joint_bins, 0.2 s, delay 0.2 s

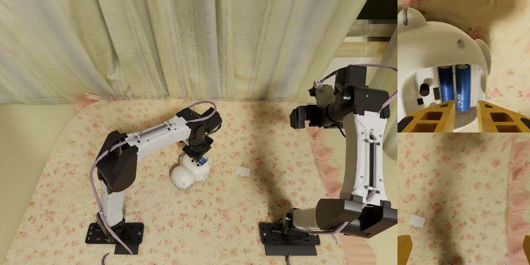R joints -12 77 97 -83 -6 -12, 279 -349 297, 47 2 -88, 3 -100 -1, 94. L joints -49 113 95 -64 -1 -95, 272 5 92, 11 -10 -99, 72 -68 15, 17. Camera -169 -1 877, 57 1 -82, 1 -100 -1

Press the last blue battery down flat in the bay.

128 128 128 128 128 128 255 127 131 128 128 127 127 46
